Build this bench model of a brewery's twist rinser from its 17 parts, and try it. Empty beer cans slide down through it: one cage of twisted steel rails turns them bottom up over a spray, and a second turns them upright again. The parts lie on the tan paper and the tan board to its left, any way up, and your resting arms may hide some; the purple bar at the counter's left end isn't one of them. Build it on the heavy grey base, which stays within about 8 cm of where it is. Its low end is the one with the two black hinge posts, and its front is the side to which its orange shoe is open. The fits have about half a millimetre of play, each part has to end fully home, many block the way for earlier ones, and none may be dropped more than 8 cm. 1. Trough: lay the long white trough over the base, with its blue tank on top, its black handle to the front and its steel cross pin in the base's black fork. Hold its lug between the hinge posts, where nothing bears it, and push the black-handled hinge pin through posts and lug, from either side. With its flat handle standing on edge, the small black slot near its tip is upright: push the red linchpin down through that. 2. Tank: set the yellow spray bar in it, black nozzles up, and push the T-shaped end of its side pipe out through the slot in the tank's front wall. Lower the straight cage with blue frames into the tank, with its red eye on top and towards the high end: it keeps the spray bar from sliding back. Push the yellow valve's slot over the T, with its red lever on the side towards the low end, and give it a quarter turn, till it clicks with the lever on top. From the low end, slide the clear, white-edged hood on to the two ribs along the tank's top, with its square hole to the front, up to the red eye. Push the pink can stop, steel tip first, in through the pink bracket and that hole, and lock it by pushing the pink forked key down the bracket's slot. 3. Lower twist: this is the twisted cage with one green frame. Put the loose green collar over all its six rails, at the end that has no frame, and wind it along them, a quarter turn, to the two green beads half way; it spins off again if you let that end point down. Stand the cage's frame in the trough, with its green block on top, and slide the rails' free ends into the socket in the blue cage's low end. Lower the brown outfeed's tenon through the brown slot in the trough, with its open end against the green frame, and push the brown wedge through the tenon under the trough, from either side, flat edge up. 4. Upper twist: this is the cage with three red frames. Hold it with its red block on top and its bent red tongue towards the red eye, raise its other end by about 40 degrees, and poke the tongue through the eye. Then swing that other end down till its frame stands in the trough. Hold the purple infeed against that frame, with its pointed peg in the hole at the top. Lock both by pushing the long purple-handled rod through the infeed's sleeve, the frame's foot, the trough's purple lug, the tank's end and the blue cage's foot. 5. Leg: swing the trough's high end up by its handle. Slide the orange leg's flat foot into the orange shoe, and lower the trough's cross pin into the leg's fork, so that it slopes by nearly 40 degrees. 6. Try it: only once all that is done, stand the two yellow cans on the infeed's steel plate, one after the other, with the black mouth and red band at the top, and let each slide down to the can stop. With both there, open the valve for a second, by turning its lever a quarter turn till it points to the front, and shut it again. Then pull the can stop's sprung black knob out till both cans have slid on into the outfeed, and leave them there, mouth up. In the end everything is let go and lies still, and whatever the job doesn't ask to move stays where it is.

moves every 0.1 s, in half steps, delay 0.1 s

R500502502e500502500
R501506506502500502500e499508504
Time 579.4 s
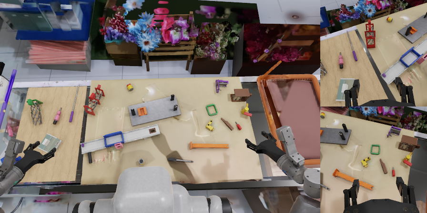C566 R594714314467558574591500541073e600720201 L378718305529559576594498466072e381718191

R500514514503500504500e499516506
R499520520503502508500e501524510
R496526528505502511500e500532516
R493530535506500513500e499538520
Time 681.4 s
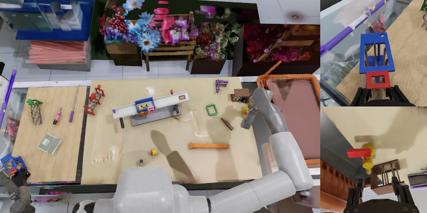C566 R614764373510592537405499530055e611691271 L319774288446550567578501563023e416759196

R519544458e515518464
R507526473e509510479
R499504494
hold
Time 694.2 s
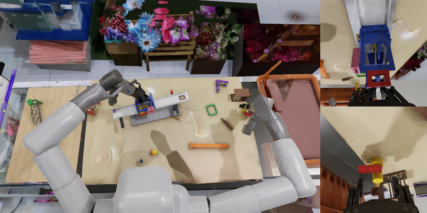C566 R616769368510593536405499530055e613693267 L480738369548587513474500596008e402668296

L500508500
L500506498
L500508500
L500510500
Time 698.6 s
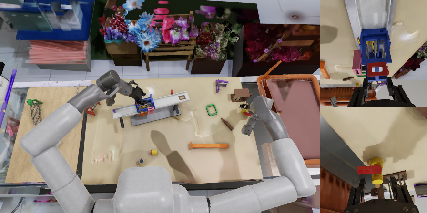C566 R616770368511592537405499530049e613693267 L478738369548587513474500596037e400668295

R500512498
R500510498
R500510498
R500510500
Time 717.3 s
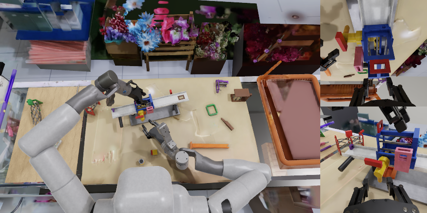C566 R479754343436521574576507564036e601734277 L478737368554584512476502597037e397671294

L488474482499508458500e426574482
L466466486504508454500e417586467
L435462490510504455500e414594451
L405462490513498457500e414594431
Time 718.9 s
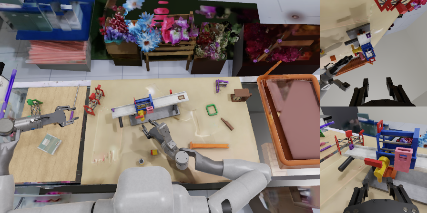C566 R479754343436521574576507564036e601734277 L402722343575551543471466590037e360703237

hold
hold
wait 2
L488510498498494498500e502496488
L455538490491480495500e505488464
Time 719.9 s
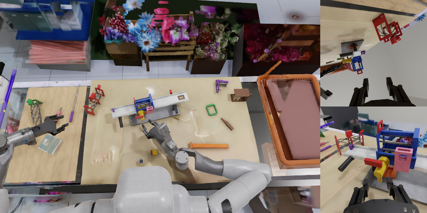C566 R479754343436521574576507564036e601734277 L380737337562551559440482578037e363697222

L341608383471428488500e543450419
L373586387477442493500e538458438
L422554419484464496500e525474463
L472524464494486499500e510490485
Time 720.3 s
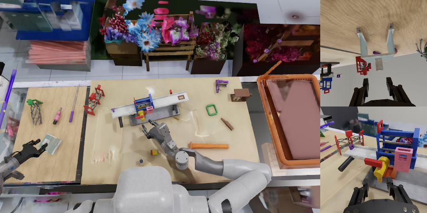C566 R479754343436521574576507564036e601734277 L351756316535559572411498545037e370688208

L495508491
L502504498
hold
hold
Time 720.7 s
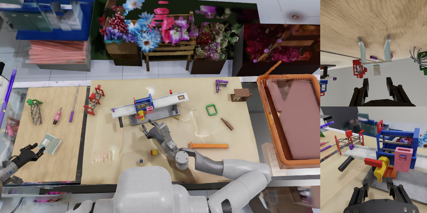C566 R479754343436521574576507564036e601734277 L349758314532560573409499542037e371687206

hold
hold
hold
L501504508498500498488
L504506515498500498488
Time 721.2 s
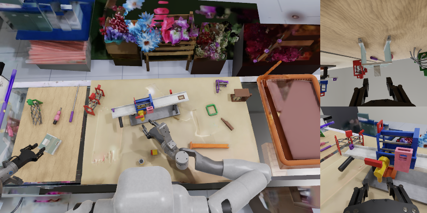C566 R479754343436521574576507564036e601734277 L349758314533560573409499541035e371687206

L504506517500500500492
L504506515
L506506513
L507508511
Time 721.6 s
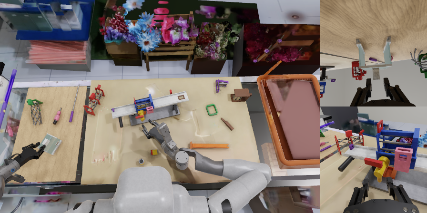C566 R479754343436521574576507564036e601734277 L350760316532561573409499541025e370688208

L505508509
L505508507
L505508507
L505506507
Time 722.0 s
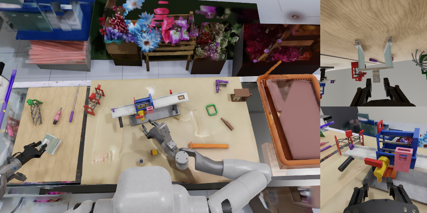C566 R479754343436521574576507564036e601734277 L351761318532561573409499541025e369689209

L505506507
L505506507
L505506505
L503506504
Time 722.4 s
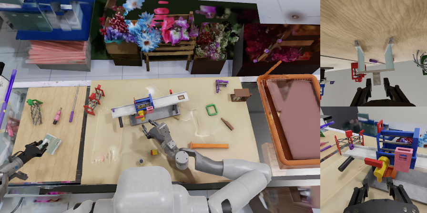C566 R479754343436521574576507564036e601734277 L351762319532560573409499541025e369689210

L503506504
L503504504
L503504504
L503506504
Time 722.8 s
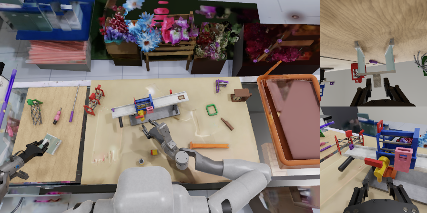C566 R479754343436521574576507564036e601734277 L352763320532561573409499541025e368689210

L503506504
L503506506
L503504506
L502504502
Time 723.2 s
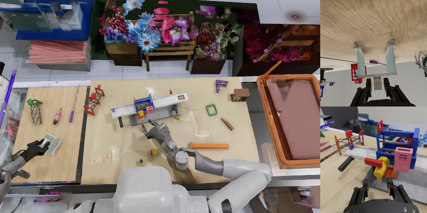C566 R479754343436521574576507564036e601734277 L352764321533560573409499541025e368690211

hold
hold
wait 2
L500502500500500500475
L500500500500500500475
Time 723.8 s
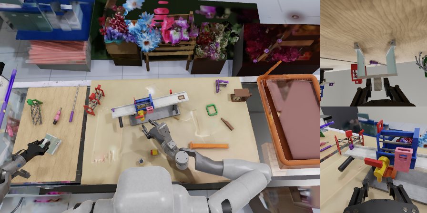C566 R479754343436521574576507564036e601734277 L352764321533561573409499541020e368690211

L500500500500500500487
L500500500500500500487
L500500500500500500487
L500464500
L500430500
L497406506
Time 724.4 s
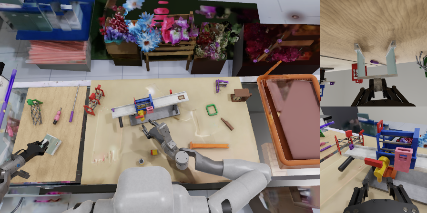C566 R479754343436521574576507564036e601734277 L353761321533561572409501541014e369689210

L499404506
L499440504
L499476504
L502496500
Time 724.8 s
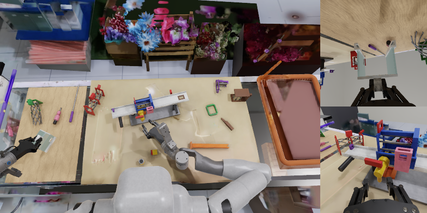C566 R479754343436521574576507564036e601734277 L352747321532561572409500541014e371687207

L502494500
L502494500
L500494500
L500494502
L500494502
L500494502
L500496502
L500496502
L500496500
L500496500
L500496500
L500496502
L500496502
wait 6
L503500504e498502502
L514500518502502496490e493510511
L527502540505508495490e483520524
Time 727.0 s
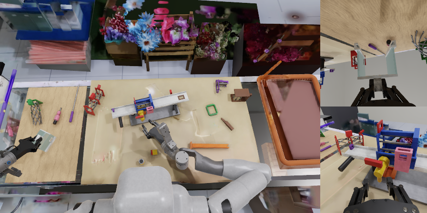C566 R479754343436521574576507564036e601734277 L353747322533560573409500542014e370688208

L541502560505512491490e473532539
L557500576507514489490e469540551
L573494592510516487490e468544562
L590488602510520487490e470546579
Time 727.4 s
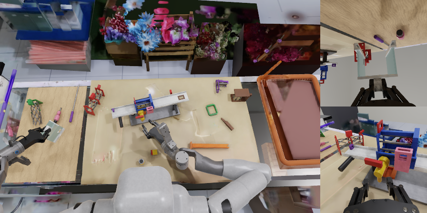C566 R479754343436521574576507564036e601734277 L363747336543554572413504549014e365694217

L607480610510524487490e472546591
L623468612510526487490e479544604
L639454614512528487490e488540613
L654444608512530487490e499532621
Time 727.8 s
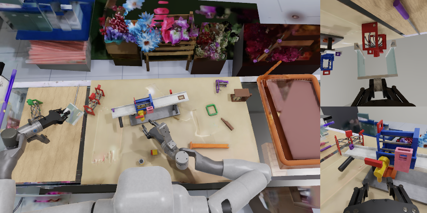C566 R479754343436521574576507564036e601734277 L386742358560545566424508564014e360703236

L667436598511530489490e510522626
L678426587511532493490e522512628
L686418572513534496490e534500627
L689414554512532498490e545490621
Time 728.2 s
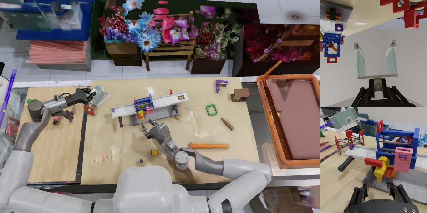C566 R479754343436521574576507564036e601734277 L421729377577536553441508580014e363707262

L685418538510530499490e554482612
L681418519510530501490e562476603
L671424506508528503490e565470591
L658430494508526503490e565468579
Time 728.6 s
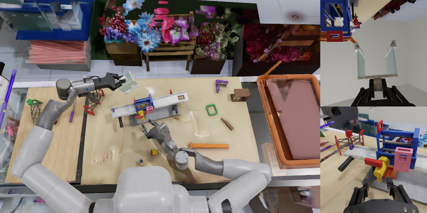C566 R479754343436521574576507564036e601734277 L459713384587533537460503592014e374704284

L641438486507522505490e562468564
L619452481507518507490e556470549
L595460480507516505490e548474536
L568470485506510503490e535480525
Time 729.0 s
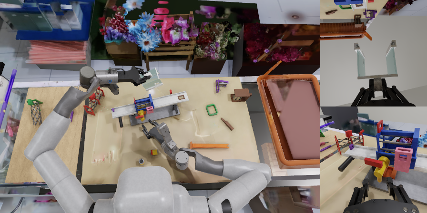C566 R479754343436521574576507564036e601734277 L486702380591534525475497597014e386698296

L539484491502506502490e521486513
L514496498e509494505
hold
hold
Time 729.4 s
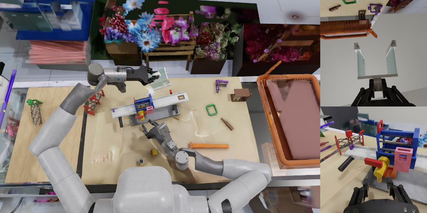C566 R479754343436521574576507564036e601734277 L494699379591535521479496598014e391696300

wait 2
L519582496494502517490e511510509
L545730476484506548490e535530527
L550768458481510554490e541538529
L527646463489508527490e524524517
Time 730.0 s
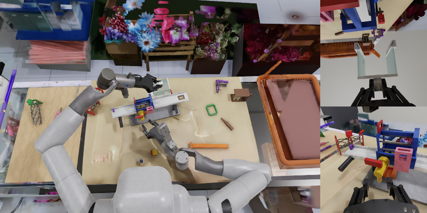C566 R479754343436521574576507564036e601734277 L499726376582554517481497598014e394698302

L505530491497502506490
hold
hold
hold
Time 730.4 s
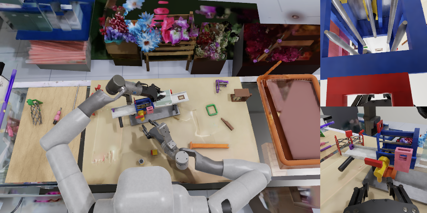C566 R479754343436521574576507564036e601734277 L501738374578561513484499599014e396701304

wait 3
L498500500
L494500499
L492500501
L492498501
L492498501
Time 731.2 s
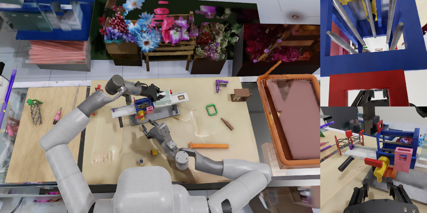C566 R479754343436521574576507564036e601734277 L500737373578561513484499599014e396701304

L492500501
L494500499
L494500497
L494500497
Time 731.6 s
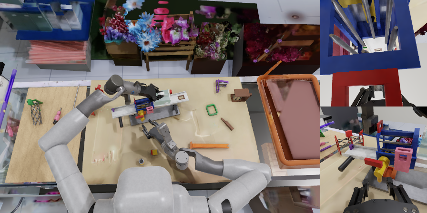C566 R479754343436521574576507564036e601734277 L499737374578561513484499599014e395701303

L496502501
L498502502504500501490
L496502503504496501490
L492502501
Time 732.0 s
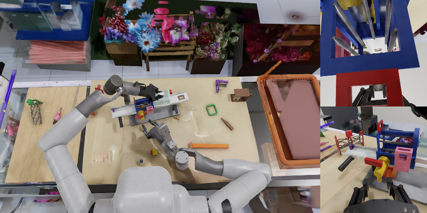C566 R479754343436521574576507564036e601734277 L498737373578561514484498599014e394701303

L490500503500494500490
L492500503498492500490
L492500503498492498490
L494500503498494498490
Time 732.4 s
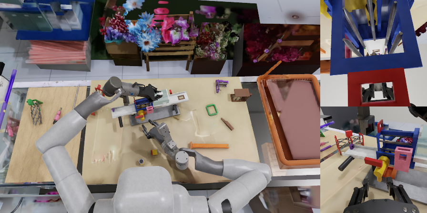C566 R479754343436521574576507564036e601734277 L497737374577561518479498598014e393701302

L494500503498494500490
L494500501
L492500499
L492500499500498498490
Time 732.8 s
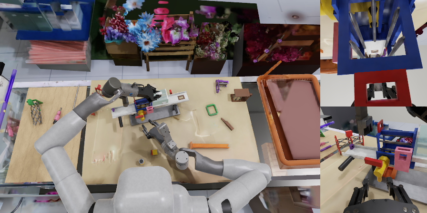C566 R479754343436521574576507564036e601734277 L495737374577561519476499597014e392701301

L492500499
L494500499
hold
hold
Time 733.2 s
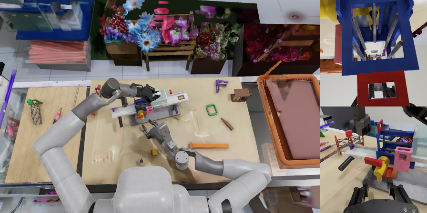C566 R479754343436521574576507564036e601734277 L494737374577561520476499597014e390702300

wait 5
L498500500
L494500499
L494500497
L494500497
L494500499
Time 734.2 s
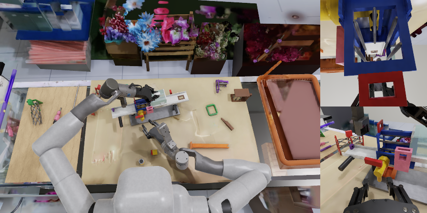C566 R479754343436521574576507564036e601734277 L493737374577560520476499597014e389702300

L494500499
L494500497
L492500497
L492500497
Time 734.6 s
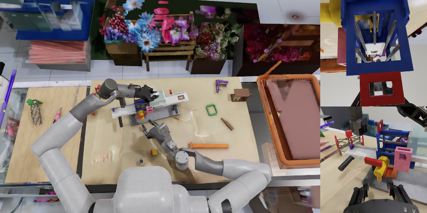C566 R479754343436521574576507564036e601734277 L492737373577560520475499597014e389702299

L494500499
L494502499
L494502499500498500490
L492502499
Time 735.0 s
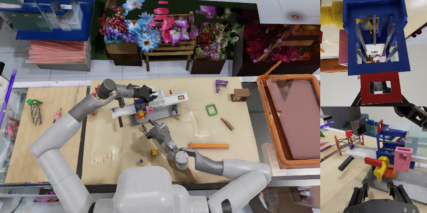C566 R479754343436521574576507564036e601734277 L491737373577560520475499597014e388702298

L492500497
L494500497
L494500497
L494500497
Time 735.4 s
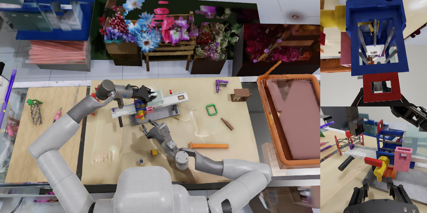C566 R479754343436521574576507564036e601734277 L489737373577560521475499597014e387702297

L494500497
L494500497
L494500497
L494500497
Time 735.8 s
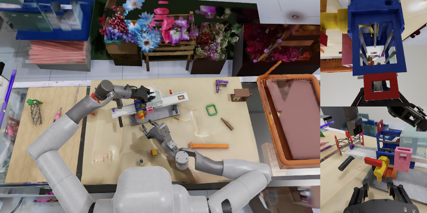C566 R479754343436521574576507564036e601734277 L488737372577560521474499597014e386702297

L494500499
L492500499
L492500497498500502490
L492502497
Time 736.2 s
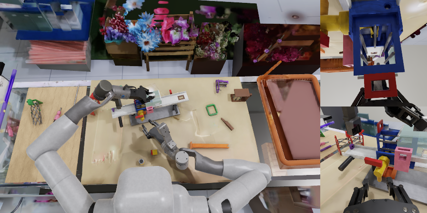C566 R479754343436521574576507564036e601734277 L487737372577560521475500597014e385702296

L494500499
L494500499
L494500497
L492500497
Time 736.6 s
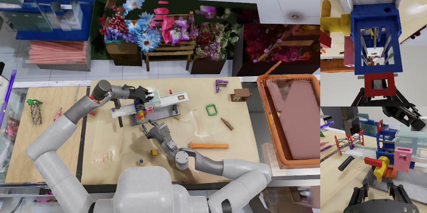C566 R479754343436521574576507564036e601734277 L486737372577561520474500597014e385702296

L494500497
L494500499
L494500497
L492500497
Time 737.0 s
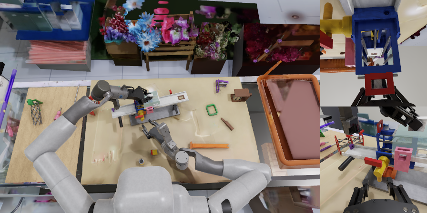C566 R479754343436521574576507564036e601734277 L485737371577561520474500597014e384702295

L492500497
L494500499
L494500499
L492500497
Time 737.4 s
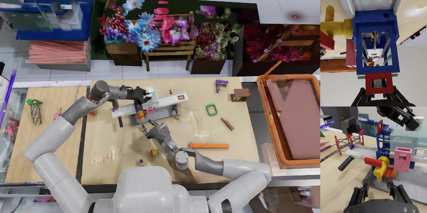C566 R479754343436521574576507564036e601734277 L483737371577561520474500597014e383702294

L492500497
L494500497
L494500499
L492500499
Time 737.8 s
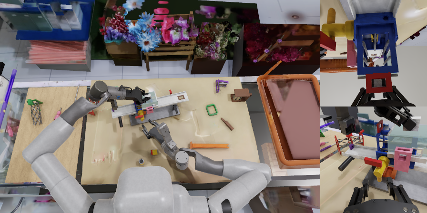C566 R479754343436521574576507564036e601734277 L482737371577561520474500597014e382702293

L492500497
L492500497
L494500497
L494500499
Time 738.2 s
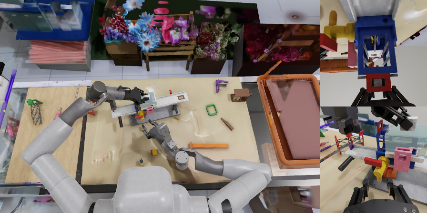C566 R479754343436521574576507564036e601734277 L481737370577560520474500597014e381702293

L492500499
L492500499
L494500497
L494500497
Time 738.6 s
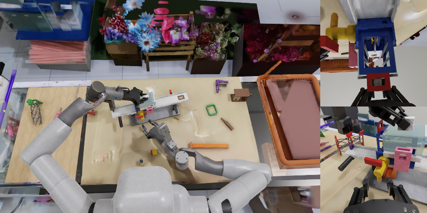C566 R479754343436521574576507564036e601734277 L479737370577560520474500597014e381702292

L492500499
L492500499
L494500499
L494500497
